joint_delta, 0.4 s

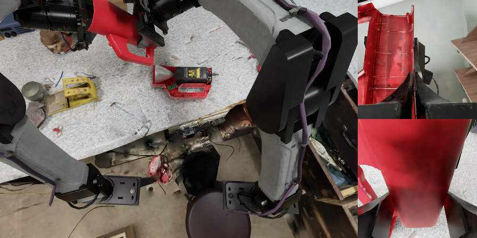R joints 29 127 118 -43 -56 -65, 416 134 182, -9 89 -44, 93 23 29, 68. L joints 16 113 95 -60 63 -86, 427 181 221, 34 -83 -44, 93 25 26, 2. Camera 52 0 543, 31 3 -95, 4 -100 -2

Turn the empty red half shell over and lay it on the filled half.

R499505506491503495459 L501509506495494505529
